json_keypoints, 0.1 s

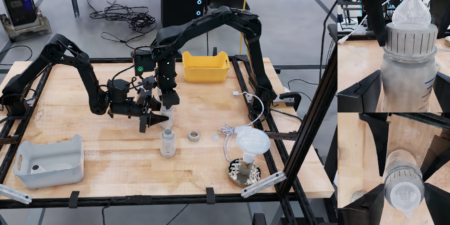R -57 -98 108, 0 -1 -100, 98 18 -1, 38. L -57 -96 59, -11 -99 -10, -99 11 1, 46. Camera -873 -73 813, 74 -3 -68, -3 -100 1
{"right": {"points": [-56.7, -96.9, 228.0, -85.7, -103.2, 108.1, -28.6, -92.5, 107.8]}, "left": {"points": [-44.2, 22.8, 71.0, -89.9, -92.4, 59.0, -24.1, -99.4, 58.3]}}

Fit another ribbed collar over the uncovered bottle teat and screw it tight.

{"right": {"points": [-56.4, -97.6, 227.2, -67.2, -97.2, 107.3, -47.3, -99.5, 107.2]}, "left": {"points": [-44.9, 22.8, 71.1, -67.6, -94.8, 58.8, -47.5, -96.9, 58.6]}}
